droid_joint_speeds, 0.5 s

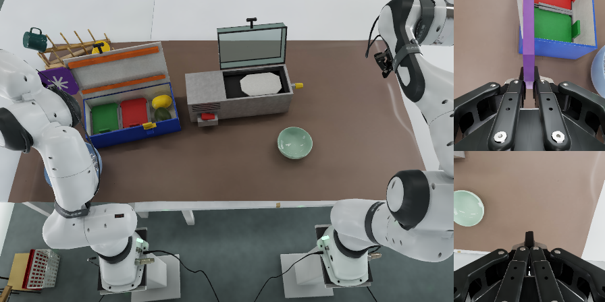R joints -8 -23 -2 -112 -1 89 -13, 418 -476 376, 0 -1 -100, 9 -100 1, 0. L joints 4 38 48 -72 -49 66 121, 532 687 205, -4 -61 -79, -94 -24 24, 10. Camera -230 27 1163, 44 -1 -90, -2 -100 0

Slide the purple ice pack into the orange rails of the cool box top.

[0.00, 0.00, 0.00, 0.00, 0.00, 0.00, 0.00, 1.00, 0.02, 0.02, -0.01, 0.04, -0.01, -0.01, -0.01, 1.00]
